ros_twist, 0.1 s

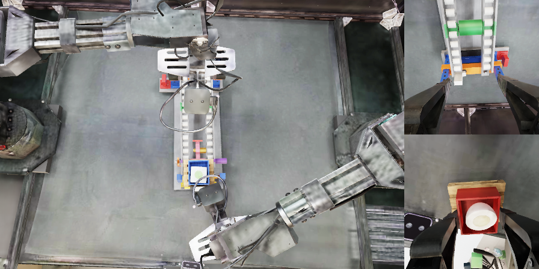R -235 -75 54, 2 -3 -100, 39 -92 3, 48. L 114 5 181, 12 2 -99, -7 100 1, 61. Camera -209 -11 784, 29 0 -96, 3 -100 1

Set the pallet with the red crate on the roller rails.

right_twist: {linear: {x: -0.003, y: 0.005, z: 0.003}, angular: {x: 0.00, y: 0.00, z: 0.00}}
right_gripper: {position: 0.003}
left_twist: {linear: {x: 0.000, y: 0.000, z: 0.000}, angular: {x: 0.00, y: 0.00, z: 0.00}}
left_gripper: {position: 0.062}
